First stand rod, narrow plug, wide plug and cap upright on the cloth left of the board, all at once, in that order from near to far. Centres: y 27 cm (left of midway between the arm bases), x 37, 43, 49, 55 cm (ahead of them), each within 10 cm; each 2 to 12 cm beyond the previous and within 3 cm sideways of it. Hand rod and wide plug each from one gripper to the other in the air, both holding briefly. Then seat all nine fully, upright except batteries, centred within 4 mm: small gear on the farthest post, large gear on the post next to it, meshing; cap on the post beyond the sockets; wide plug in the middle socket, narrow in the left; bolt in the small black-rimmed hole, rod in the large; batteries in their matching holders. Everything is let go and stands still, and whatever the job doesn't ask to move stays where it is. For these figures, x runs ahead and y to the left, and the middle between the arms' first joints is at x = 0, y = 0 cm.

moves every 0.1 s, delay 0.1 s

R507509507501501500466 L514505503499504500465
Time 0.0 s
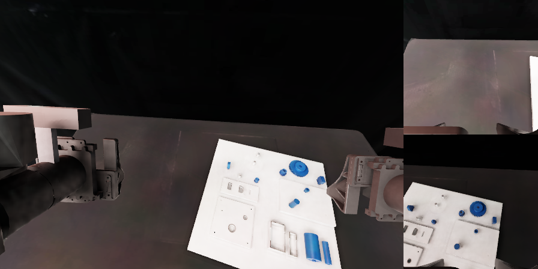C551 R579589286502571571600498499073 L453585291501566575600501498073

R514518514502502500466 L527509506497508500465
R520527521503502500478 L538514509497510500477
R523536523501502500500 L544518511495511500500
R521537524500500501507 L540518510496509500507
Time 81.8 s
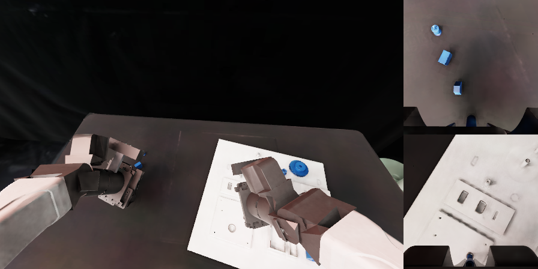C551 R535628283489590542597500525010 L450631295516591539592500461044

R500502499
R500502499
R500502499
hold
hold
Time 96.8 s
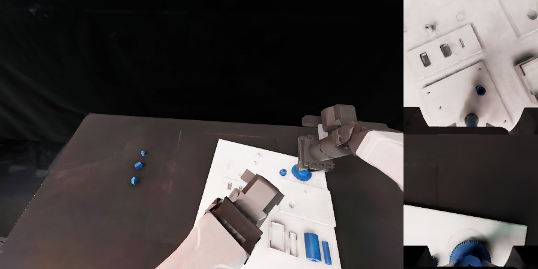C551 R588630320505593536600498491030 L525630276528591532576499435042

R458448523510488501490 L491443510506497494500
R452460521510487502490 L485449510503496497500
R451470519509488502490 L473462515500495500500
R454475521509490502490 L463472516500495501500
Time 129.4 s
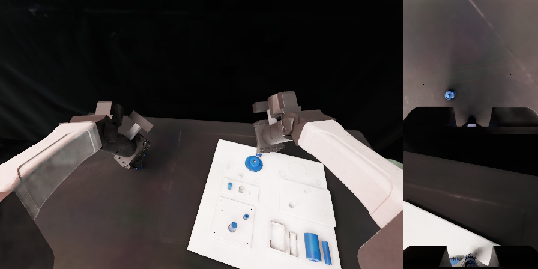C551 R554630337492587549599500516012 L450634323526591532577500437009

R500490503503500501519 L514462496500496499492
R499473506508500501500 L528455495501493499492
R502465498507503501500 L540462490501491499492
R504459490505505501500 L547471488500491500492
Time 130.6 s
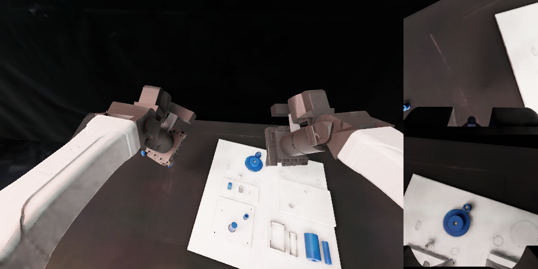C551 R559616314496590543600502506047 L480617316523590536586499448009

R514493483503508499500 L528491492500494500492
R514492487504508499500 L530489493500493500492
R514496483504508499500 L530487494501492500492
R517501472501508499500 L535485494501491500492
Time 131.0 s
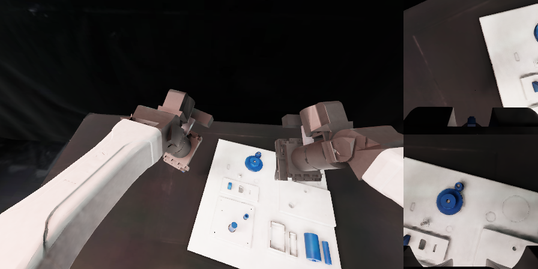C551 R562614303498591540600502501047 L491617313521591536587499451009

R514499483503507499500 L528490495501493500492
R514498485504507499500 L531494493499494500492
R514501481503507499500 L531499492498493501492
R516504473501508499500 L535500492498492501492
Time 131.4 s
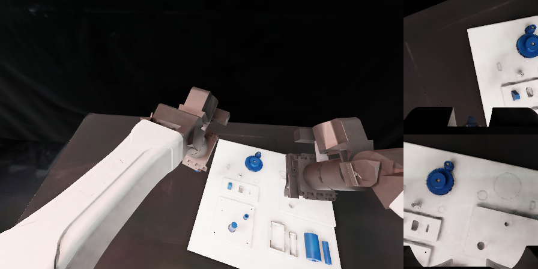C551 R566615292500593538600501496047 L502612311521590539590499456009

R514501484502507499500 L528506494498493502492
R513502484503508499500 L529513492496493502492
R514505480502508499500 L529516491495492503492
R516509471501509499500 L535515492496491503492
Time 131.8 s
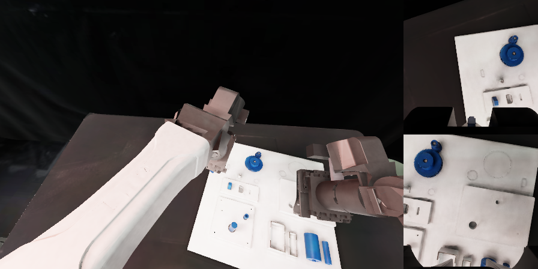C551 R569616281502594535600501491047 L513610309520589542592498460009

R514504484502507498500 L528513493496493503492
R512505487503508498500 L530515491496493503492
R512509488502508499500 L530518491496491503492
R513513482501509499500 L533520492497490503492
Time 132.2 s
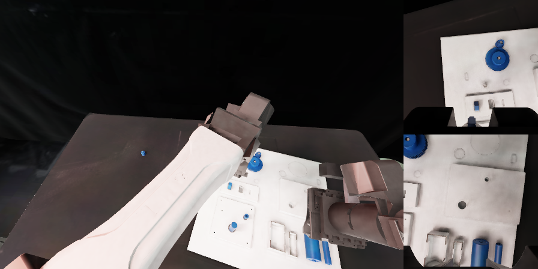C551 R573618271504594533599501485047 L524610307518589542593498464009

R511508491502508499500 L524520492496492503492
R508509502504505499500 L518526492496494503492
R506511508504504498500 L511529495497494504492
R506514509504503498500 L510530498497494504492
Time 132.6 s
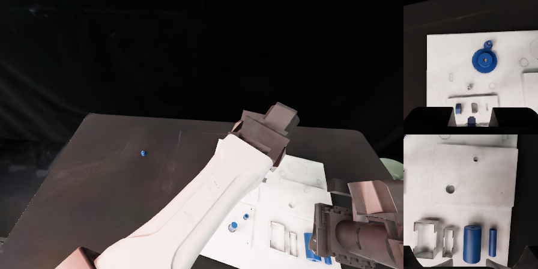C551 R575622263506595530598500480047 L533613304516589542595497469009

R505512512505503498500 L509532500498495504492
R505506515506503499500 L508529500498497503492
R504502517507502499500 L507525501
R504500518507502499500 L505524502
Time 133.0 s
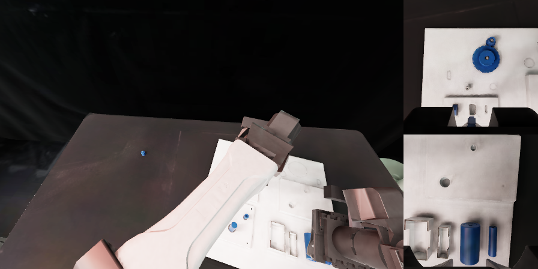C551 R575626262506596528598500479047 L535617303513590542596498473009

R504500517506502499500 L502525502
R504499516506502499500 L502526502
R504499515506502499500 L502525502
R503500513505502499500 L502524502
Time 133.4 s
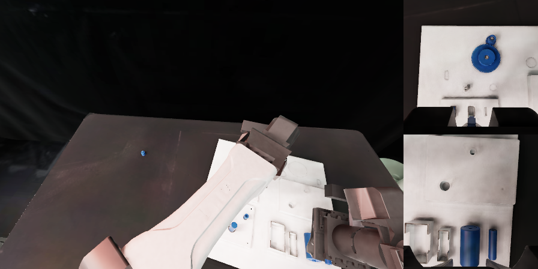C551 R576626263506595531598500479047 L535620303513590542596498474009

R502500509503501499500 L502522502
R502501505 L501520502
R501502501 L501517502
R501502500 L502515502
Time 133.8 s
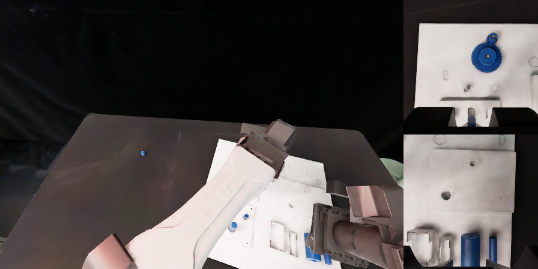C551 R576625266507593535598501478047 L535623304513590542596498474009

R500502499 L501515501
L500515500498499503492
L500515500498499503492
L501515500
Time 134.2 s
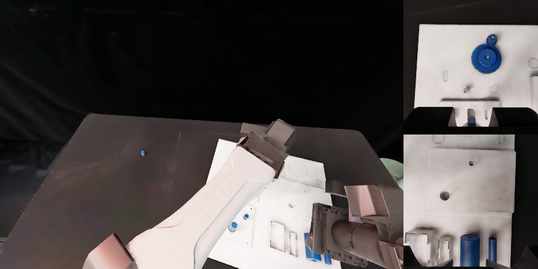C551 R576626266507594534597500478047 L535623304513590542597498474009

L501510500
L502502500
L502495501
L502493501
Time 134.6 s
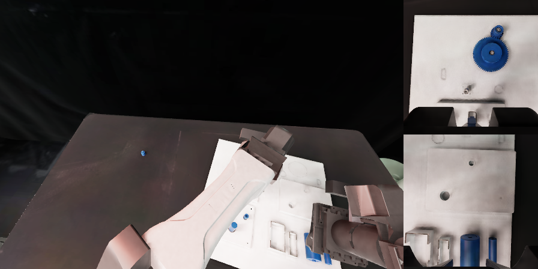C551 R576626266507594534597500478047 L535628304510591540597500475009

L500495500
L499497499
L499498499
L499498499
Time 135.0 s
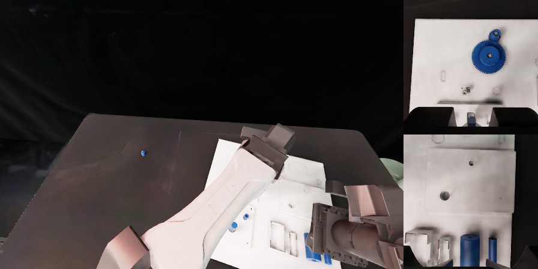C551 R576626266507594534597500478047 L536627304511591541597500475009

L500498500
hold
hold
hold
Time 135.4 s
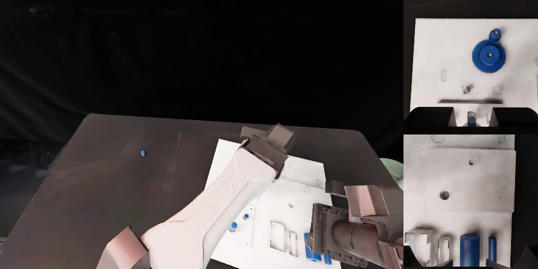C551 R576626266507594534597500478047 L536627304511591540597500475009

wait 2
R500505501 L500502500
R500509501 L500505500
R500510501 L500506500
R500512501 L500507500
R500513500 L500508500
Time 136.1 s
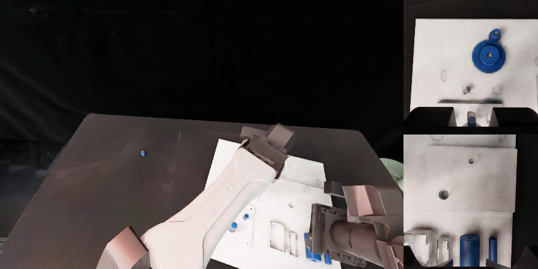C551 R576627266508594533597500478047 L536627304511591541597500475009

R500513501 L500509500
R500513501 L500509500
R500512502 L500509500
R500511502 L500508500
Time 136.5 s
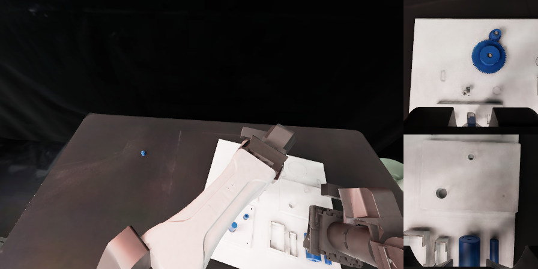C551 R576630265508594533597500478047 L536627304511591541597500475009

R500509502 L500508499
R500507502 L500507499
R500506501 L500507499
R500505500 L499505499
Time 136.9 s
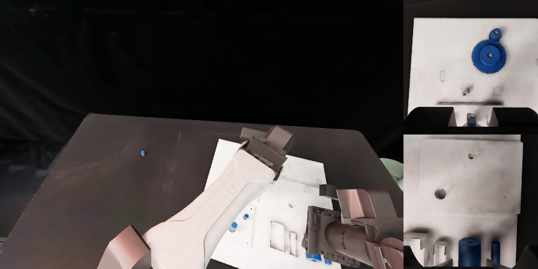C551 R576631266508594533597500478047 L536628304511591541597500475009

R500505500 L501502500
R500504500
R500502501
hold
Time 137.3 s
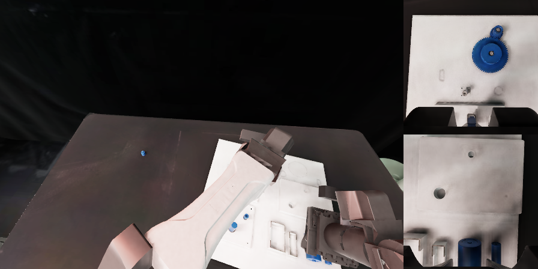C551 R576632266507594534597500478047 L536629304511591540597500475009

hold
hold
hold
hold
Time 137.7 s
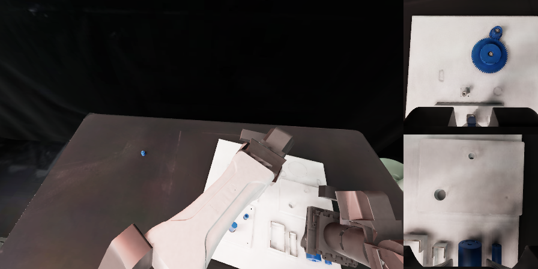C551 R576632266507594534597500478047 L536629304511591541597500474009

R500500499500501500460 L499501500
R500500499500501500460 L500502500500501501492
R500500499500501500466 L500503500
R500500499500500499471 L499503499
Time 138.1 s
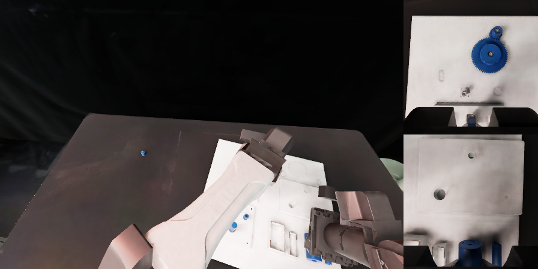C551 R576633266508594534597500478030 L536629304511591541597500474009

R500500499500500499471 L499505500
R500500499500500499471 L498506500
L499506500499501501492
L499506500
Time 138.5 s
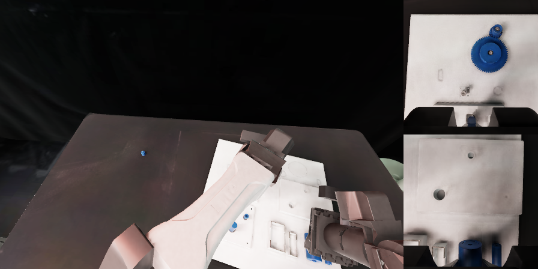C551 R576633266508594534597500477030 L536630304511591540597500474009

L499505500
L499505500
L499505500
L499505500
L499505500
L499505500
L499504500
L498505500
L498505500
L499504500
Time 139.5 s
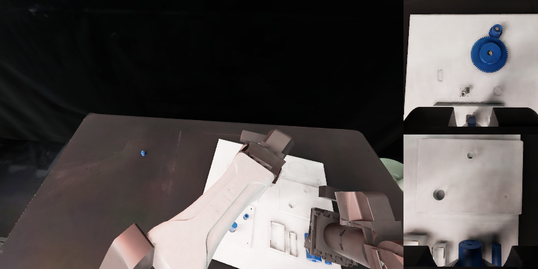C551 R576633266508594534597500477029 L536630304511591541597500474009

L499504499
L499504499
L499504499
L500498500500500500492
L501492500501500499492
L501490500
L501488501502500498492
L501488501
L501488501
L501488501
L501488501
L501489501
L501489501
L501489501
L501489501
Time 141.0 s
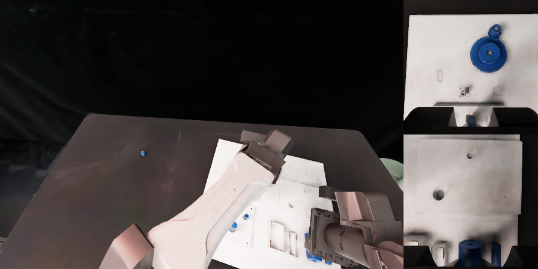C551 R577633266508594534597500477029 L536630304511591541596500473009

L501489501
L501490501
L500493501
L500497500
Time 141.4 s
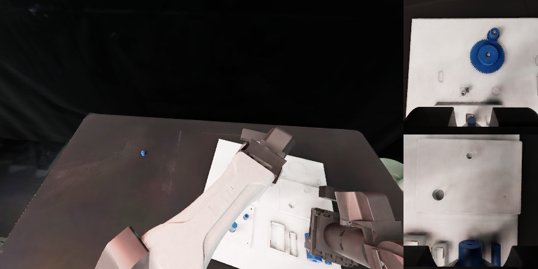C551 R577633266509594534597500477029 L536628304512590542596499473009

hold
L500502500
L499502500
L500502500
L500502500
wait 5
L499503500499501501492
L498504500499502502492
L498506500
L499507499
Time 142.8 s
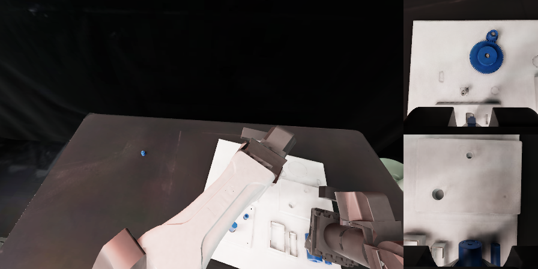C551 R577633266509594534597499477029 L536627304513590542596499473009

L499508500
L499509500
L499509500
L500509499
L500509499
L499509500
L499508500
L499509500
L500509499
